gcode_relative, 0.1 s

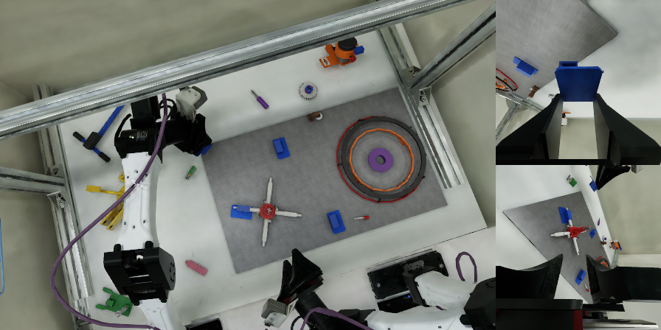R 134 -7 116, 88 34 -34, 47 -46 75, 49. L 497 114 102, 20 -71 -68, 77 54 -33, 35. Camera 233 70 956, 18 -5 -98, -28 -96 0

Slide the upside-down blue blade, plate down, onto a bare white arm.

T1 G91 G1 X0.1 Y0.2 Z2.4 A2.2 B0.6 C-0.8 S48.5
T2 G91 G1 X-7.1 Y-9.5 Z7.4 A-1.4 B2.0 C0.5 S0.0
